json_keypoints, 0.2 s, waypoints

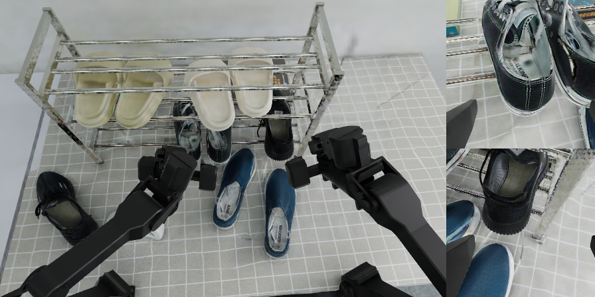R 296 -195 222, 70 13 -70, 27 -96 8, 86. L 315 126 168, 79 -12 -60, -17 -98 -3, 86. Camera -20 37 864, 47 -2 -88, -4 -100 0
{"right": {"points": [212.0, -210.7, 306.0, 282.2, -143.7, 217.7, 310.5, -245.4, 226.6]}, "left": {"points": [220.2, 140.8, 240.1, 305.5, 73.9, 166.2, 323.9, 178.3, 169.0]}}

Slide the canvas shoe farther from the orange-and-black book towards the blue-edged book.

{"right": {"points": [212.0, -210.6, 305.9, 282.2, -143.7, 217.6, 310.5, -245.5, 226.6]}, "left": {"points": [263.0, 130.9, 210.8, 352.0, 67.6, 138.1, 365.2, 172.7, 140.0]}}
